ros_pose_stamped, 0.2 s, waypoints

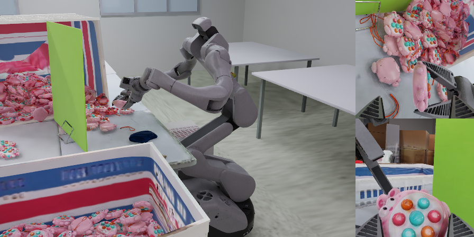R 448 -108 168, 52 84 -12, 85 -52 6, 85. L 435 -20 217, 20 -81 -55, -40 -58 71, 87. Base. Camera 793 1738 760, -33 -88 -34, -94 35 0
right_pose: {position: {x: 0.4482, y: -0.1080, z: 0.1679}, orientation: {x: -0.644, y: -0.383, z: -0.588, w: 0.306}}
right_gripper: {position: 0.0849}
left_pose: {position: {x: 0.4348, y: -0.0200, z: 0.2174}, orientation: {x: 0.869, y: -0.136, z: 0.185, w: 0.439}}
left_gripper: {position: 0.0871}
base: {forward: 0.0000, left: 0.0000, turn_left: 0.000}

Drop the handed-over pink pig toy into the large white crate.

right_pose: {position: {x: 0.4470, y: -0.0865, z: 0.1860}, orientation: {x: -0.634, y: -0.379, z: -0.601, w: 0.307}}
right_gripper: {position: 0.0443}
left_pose: {position: {x: 0.4404, y: -0.0409, z: 0.2076}, orientation: {x: 0.867, y: -0.137, z: 0.186, w: 0.441}}
left_gripper: {position: 0.0861}
